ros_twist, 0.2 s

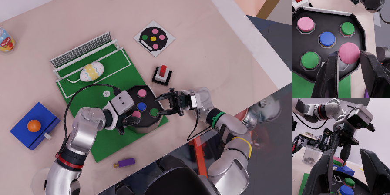R 264 -113 169, 14 88 45, 86 -33 38, 36. L 283 -37 148, -13 -71 -69, -98 -2 20, 26. Camera 93 36 915, 27 -17 -95, -52 -85 0

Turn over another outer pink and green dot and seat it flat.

right_twist: {linear: {x: 0.000, y: 0.000, z: 0.000}, angular: {x: 0.00, y: 0.00, z: 0.00}}
right_gripper: {position: 0.037}
left_twist: {linear: {x: 0.002, y: -0.001, z: -0.024}, angular: {x: 0.55, y: -0.34, z: -0.16}}
left_gripper: {position: 0.000}
